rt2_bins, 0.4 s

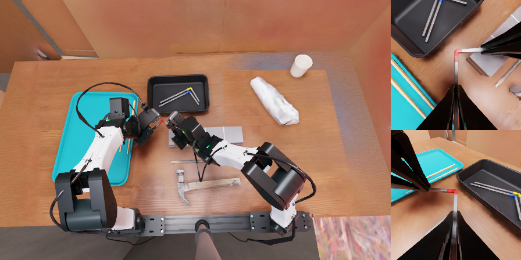R 352 120 81, 54 63 -56, 75 -67 -2, 6. L 342 211 89, 30 -34 -89, -71 -71 3, 7. Camera 30 30 913, 35 0 -94, -3 -100 -1

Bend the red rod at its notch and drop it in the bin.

0 128 128 128 128 127 129 255 128 128 128 128 128 127 255
